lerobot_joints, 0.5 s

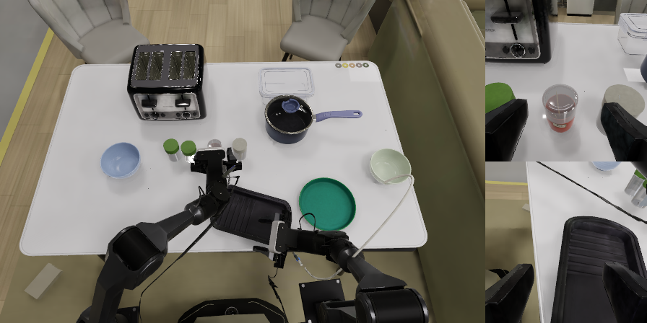R joints -2 82 -19 -89 -52 25, 214 -115 98, 29 79 -53, 96 -23 17, 63. L joints -49 125 -83 -86 -40 61, 484 7 107, 90 0 -43, -1 -100 -1, 65. Camera 5 -46 975, 45 -3 -89, -6 -100 1
{"right_j1.pos": -2.5, "right_j2.pos": 82.0, "right_j3.pos": -18.5, "right_j4.pos": -89.4, "right_j5.pos": -52.3, "right_j6.pos": 25.3, "right_grip.pos": 77, "left_j1.pos": -49.0, "left_j2.pos": 125.2, "left_j3.pos": -83.2, "left_j4.pos": -85.6, "left_j5.pos": -40.2, "left_j6.pos": 61.0, "left_grip.pos": 80}

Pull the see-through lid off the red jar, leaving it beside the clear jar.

{"right_j1.pos": -2.5, "right_j2.pos": 82.0, "right_j3.pos": -18.5, "right_j4.pos": -89.4, "right_j5.pos": -52.3, "right_j6.pos": 25.3, "right_grip.pos": 78, "left_j1.pos": -44.8, "left_j2.pos": 133.1, "left_j3.pos": -90.5, "left_j4.pos": -82.6, "left_j5.pos": -36.9, "left_j6.pos": 60.9, "left_grip.pos": 81}
